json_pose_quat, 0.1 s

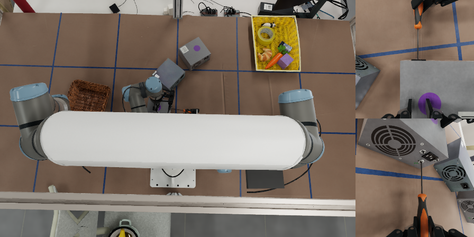R 302 -106 41, 70 19 -69, 71 -10 70, 24. L 336 99 99, 0 0 -100, -99 15 0, 27. Camera -147 -9 1627, 25 -1 -97, 1 -100 1
{"right": {"position": [0.302, -0.106, 0.041], "rotation": [0.192, 0.656, 0.644, 0.345], "gripper": 0.024}, "left": {"position": [0.336, 0.099, 0.099], "rotation": [0.001, 0.651, -0.759, 0.002], "gripper": 0.027}}

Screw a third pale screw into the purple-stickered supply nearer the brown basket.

{"right": {"position": [0.300, -0.098, 0.040], "rotation": [0.284, 0.604, 0.620, 0.413], "gripper": 0.000}, "left": {"position": [0.334, 0.101, 0.097], "rotation": [0.001, 0.652, -0.758, -0.002]}}
